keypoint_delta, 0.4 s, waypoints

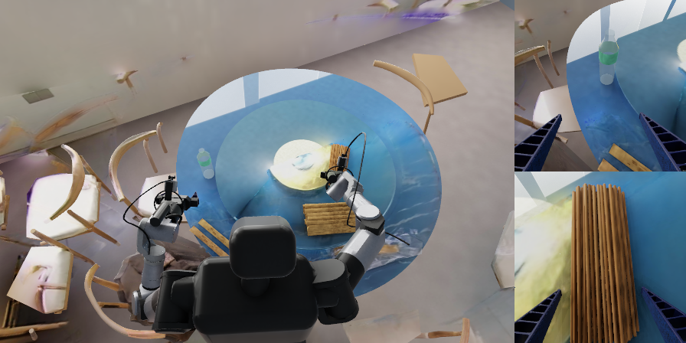R 386 1316 742, 18 72 67, 97 0 -25, 103. L -325 1118 553, 7 56 83, 100 0 -8, 103. Camera 1348, -1 86 50, 100 1 0

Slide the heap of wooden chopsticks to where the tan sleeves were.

R500509499494499501503499501 L500500500505500500496500500
